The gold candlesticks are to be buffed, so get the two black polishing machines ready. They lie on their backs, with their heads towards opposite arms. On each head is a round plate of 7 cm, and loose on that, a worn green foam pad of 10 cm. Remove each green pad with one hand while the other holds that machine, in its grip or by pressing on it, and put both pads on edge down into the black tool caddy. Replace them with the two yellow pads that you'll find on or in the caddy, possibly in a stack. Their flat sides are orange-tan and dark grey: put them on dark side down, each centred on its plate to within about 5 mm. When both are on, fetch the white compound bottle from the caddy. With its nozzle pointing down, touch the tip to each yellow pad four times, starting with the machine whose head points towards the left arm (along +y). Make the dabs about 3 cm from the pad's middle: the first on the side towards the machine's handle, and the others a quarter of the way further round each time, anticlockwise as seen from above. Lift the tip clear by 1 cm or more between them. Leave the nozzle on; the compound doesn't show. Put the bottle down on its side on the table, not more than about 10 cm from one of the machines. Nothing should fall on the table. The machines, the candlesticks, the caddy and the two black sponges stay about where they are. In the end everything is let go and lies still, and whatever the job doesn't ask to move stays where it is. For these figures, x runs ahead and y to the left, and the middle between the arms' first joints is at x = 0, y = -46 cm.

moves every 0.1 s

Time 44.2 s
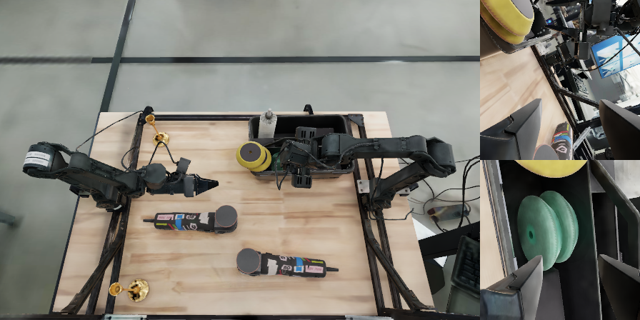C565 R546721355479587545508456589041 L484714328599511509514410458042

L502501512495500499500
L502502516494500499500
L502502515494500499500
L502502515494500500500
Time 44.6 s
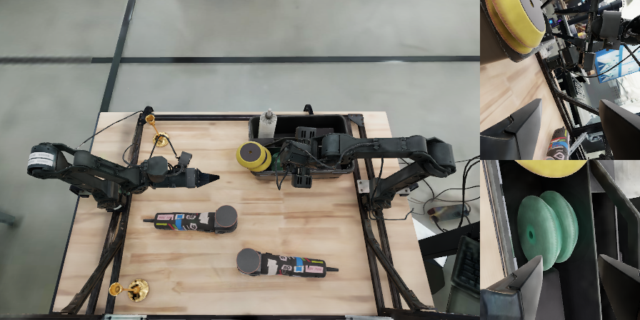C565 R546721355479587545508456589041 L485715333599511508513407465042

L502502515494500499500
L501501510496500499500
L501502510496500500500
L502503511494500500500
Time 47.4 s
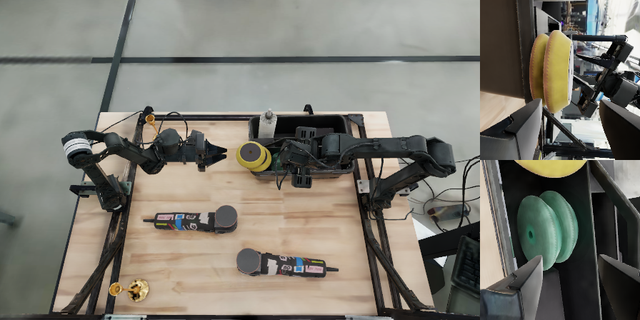C565 R546721355479587545508456589041 L490720357599510507510400500042

L501502502
hold
hold
hold
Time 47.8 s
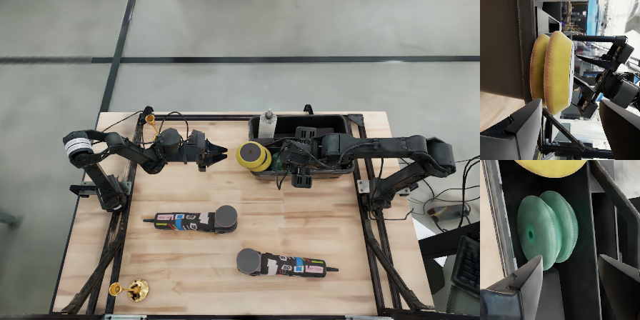C565 R546721355479587545508456589041 L490721357599510507510400501042

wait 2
R500498497499499503500 L503502500500500498500
R501497495498498504500 L505503500
R501495491497496507508 L509504501501500496500
R502494488496495508508 L512504501501500496500
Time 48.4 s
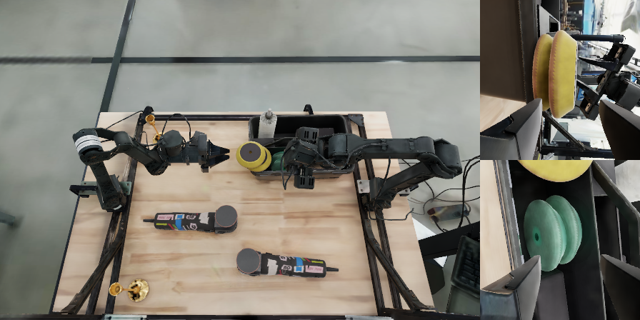C565 R547719353471586542509459591046 L493722357600506506506400500042

R502494486496495509505 L512504500500500495500
R502495486496495509507 L512503501500500497500
R502496486496495509507 L512502501
R503495486496495509500 L513501502500499499500
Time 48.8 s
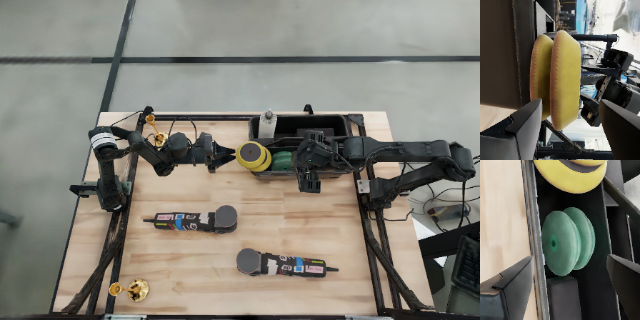C565 R548717347458584534507465593054 L498723357600502506502400500042

R502497489497496507500 L509501500
R503498489497496507507 L507500501
R503497488496495508507 L508500501
R503496486496495509500 L509499502
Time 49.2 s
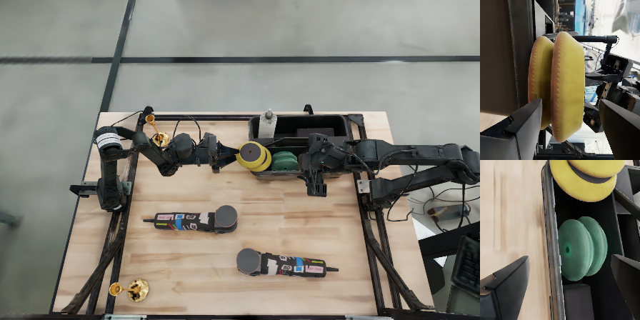C565 R549715343447580527505471595061 L501724357600502507502400500042

R502498489497496506500 L506500501
R502498490497496506507 L504499501
R503498488496495508507 L504498500
R503497485496495510500 L504498500
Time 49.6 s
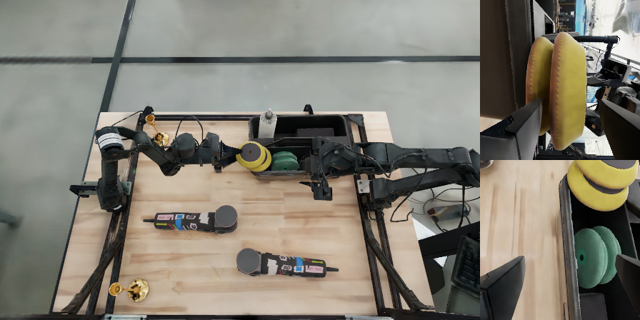C565 R550714338437575520502476597067 L503724357600502507502400500042

R502498489497496507500 L503498501
R503498489497496506507 L501498501500500500474
R503498487496496508507 L500499500500500500474
R504498485495495509500 L500499500500500500483
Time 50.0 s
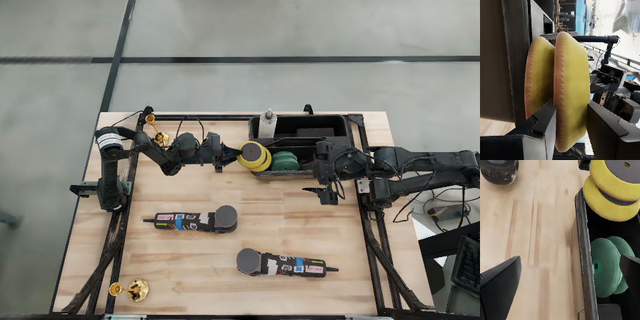C565 R551713333428568513499480598074 L503723357600502507502400500019

R502499490497496506500
R502498489497496506505 L500499500500500500483
R503499487496496508505 L500500500500500500483
R504498485496495510500 L500500500500500500484
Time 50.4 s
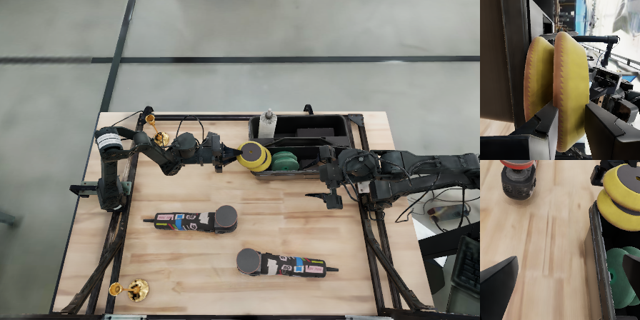C565 R552712329421561505495485599078 L503723357600502507502400500017

R503499489497496507500 L500499501500500500484
R502499489497496506500 L500500500500500500484
R503499487496495508500
R504499485496495509500 L500499500
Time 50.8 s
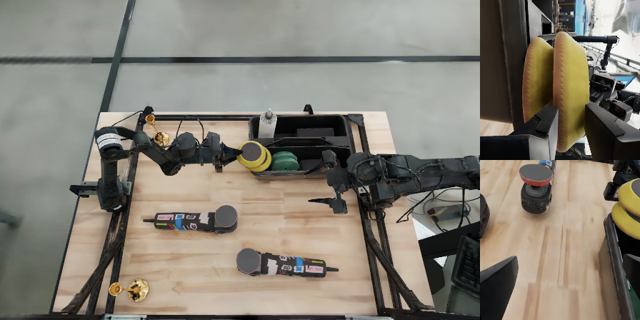C565 R553711323415552497490489599078 L503723357600502507502400500017

R503499489497496506500
R502500489497496506500 L498496499
R503500487496495508500 L497492500
R503500485496495509500 L496491500
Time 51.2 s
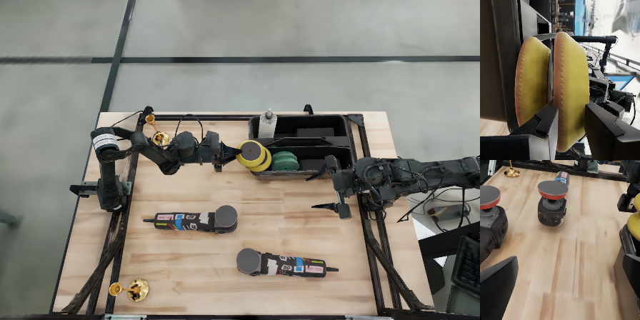C565 R554711319410543490485492599078 L503721357600502507502400500017

R502500490497497507500 L497493500
R502500492497497505500 L496494499
R502501493497497505500 L494492499
R502501492498497505500 L494492500
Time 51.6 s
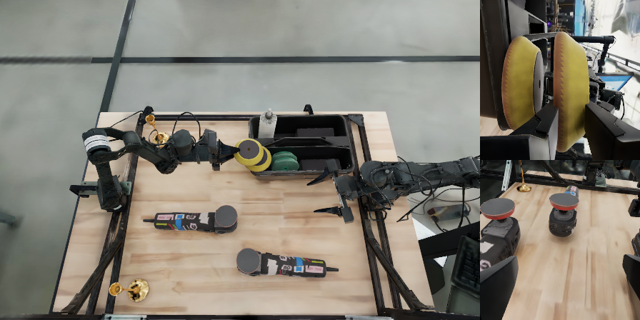C565 R555711315407534484481495598078 L501718357600502507502400500017

R502501492498498504500 L495493499
R501501494498498504500 L495493500
R501501495498498504500 L495494500
R501501495498498503500 L496496499
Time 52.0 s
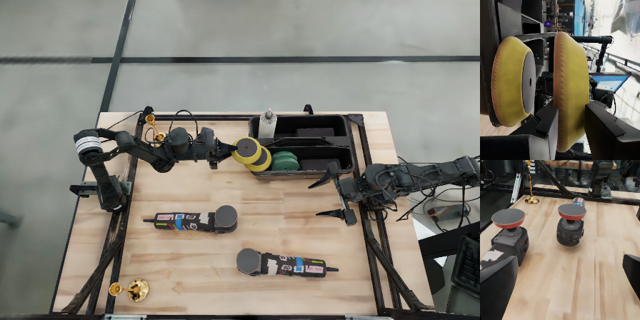C565 R556710313406527480479496598078 L499715357600502507502400500017

R501501494498498503500 L497496499
R501501495499498503500 L497497499
R501501495499498503500 L497498500
R501502495499499503500 L498498500
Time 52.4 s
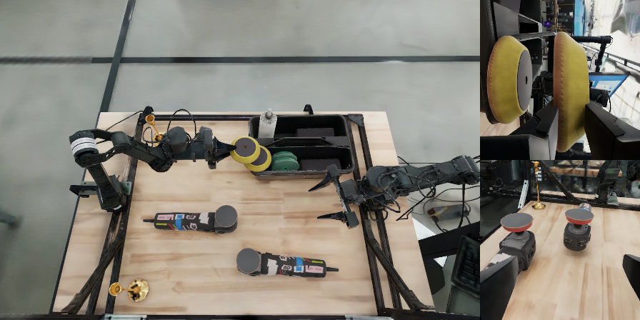C565 R556711310405523477476497597078 L498713357600502507502400500017

R501502495498499503500 L498498500
R500502496498498503500 L498499499
R500502496498498503500 L498499500
R501502495499498503500 L498498500
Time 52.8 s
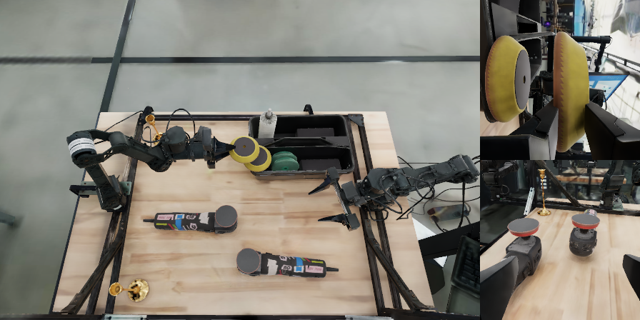C565 R556711309405518474474499596078 L498713357600502507502400500017

R501502496 L498498500
R500501497499499502500
R500502496498499503500
R501503495498498503500
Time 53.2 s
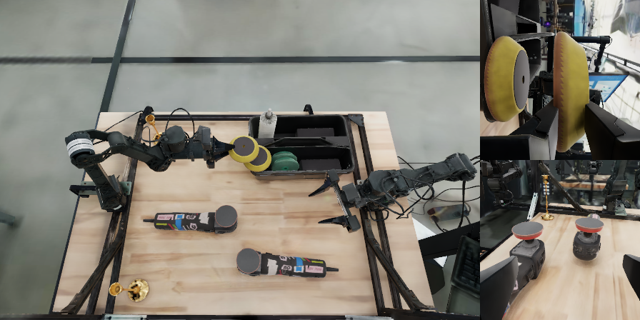C565 R556712307405514473472499596078 L497712357600502507502400500017

R501502496
hold
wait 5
L501500498502501500490
L502500496504501501490
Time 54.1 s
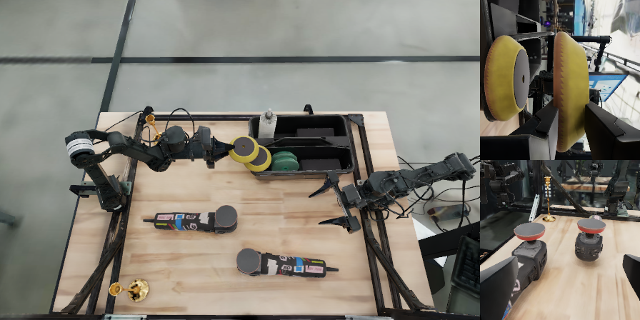C565 R557712307405513472472500596078 L497712357600502507502400499017

L503500495506501501490
L505500494508501501490
L506500491510501501490
L506501490512501502490
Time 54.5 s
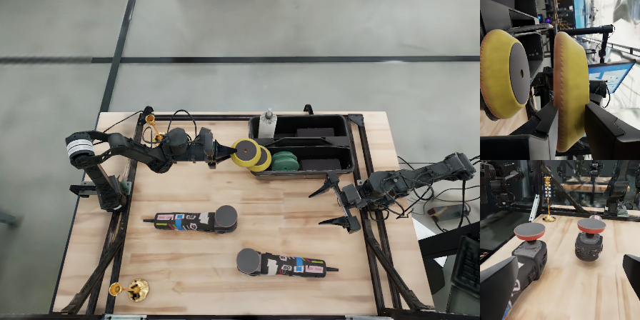C565 R557712307405513472472500596078 L499713353600503504504401487017

L506501489514501502490
L507501487515502503490
L508501485517502503490
L508501483518503502490
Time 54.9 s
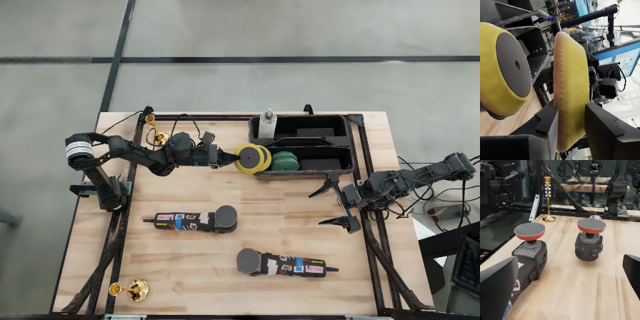C565 R557712307405513472472500596078 L502713348600506502506406466017

L507501482520503502490
L508501481521503503490
L508502480522503503490
L508501478524504502490
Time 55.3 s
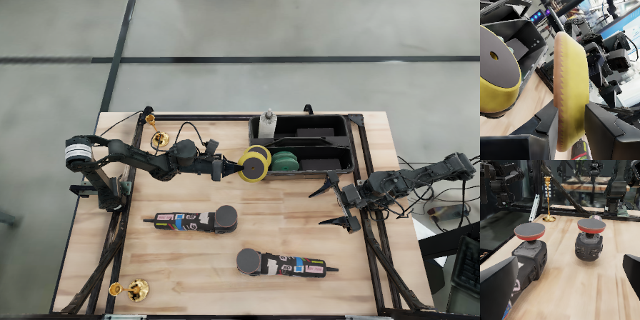C565 R557712307405513472472500596078 L505714340600510499507421439017

L507501477525505502490
L507501476525505502490
L506502476526505502490
L505502475527506502490
